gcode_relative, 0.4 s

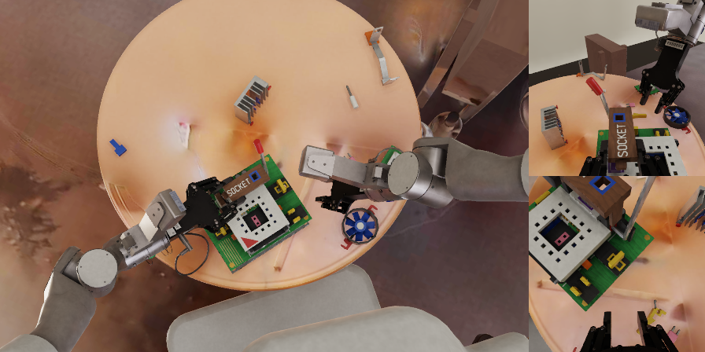R 327 -150 95, 26 43 -87, 86 -52 0, 31. L 358 11 163, 25 -93 -27, -97 -26 0, 32. Camera 113 32 1304, 22 -7 -97, -30 -95 0

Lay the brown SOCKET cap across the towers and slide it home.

T1 G91 G1 X0.0 Y0.0 Z0.0 A0.0 B0.0 C0.0 S30.8
T2 G91 G1 X0.5 Y-0.5 Z-2.2 A0.0 B0.1 C0.0 S18.3
